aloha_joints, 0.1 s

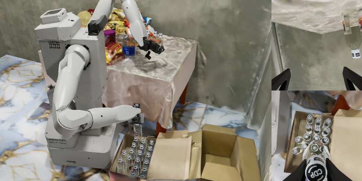R joints -41 -78 70 120 -25 -22 45, 398 -223 562, 3 54 -84, 100 0 3, 29. L joints -28 161 20 -129 -10 40 73, 516 300 875, 53 73 -42, -75 64 17, 79. Camera 525 -1473 1678, -9 82 -56, 99 11 0
[-0.485, 2.808, 0.341, -2.253, -0.173, 0.706, 1.278, 0.88, -0.712, -1.361, 1.214, 2.090, -0.439, -0.379, 0.794, 0.33]

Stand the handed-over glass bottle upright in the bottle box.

[-0.506, 2.794, 0.319, -2.221, -0.137, 0.723, 1.306, 0.89, -0.683, -1.357, 1.243, 2.078, -0.402, -0.360, 0.770, 0.00]
